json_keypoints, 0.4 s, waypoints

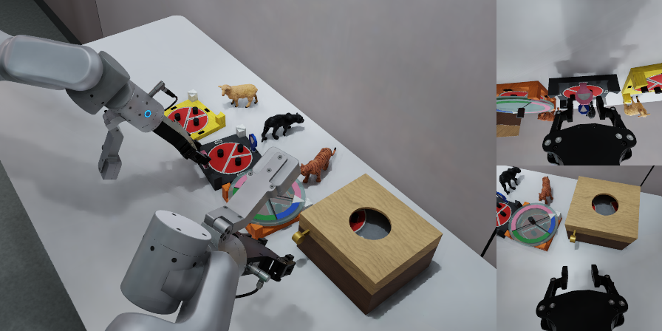R 469 -206 134, 68 21 -71, 29 -96 0, 38. L 530 105 57, 57 -7 -82, 13 99 1, 37. Camera 203 -529 717, 41 58 -70, 82 -57 0
{"right": {"points": [387.4, -230.2, 218.8, 460.1, -177.7, 133.9, 477.0, -233.3, 133.9]}, "left": {"points": [461.6, 113.6, 156.0, 533.3, 133.7, 57.6, 525.9, 77.0, 57.3]}}

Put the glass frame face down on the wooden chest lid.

{"right": {"points": [387.2, -230.4, 219.0, 459.8, -177.2, 134.2, 477.0, -234.0, 134.2]}, "left": {"points": [479.7, 88.2, 208.9, 549.0, 83.6, 108.5, 541.6, 40.6, 115.1]}}
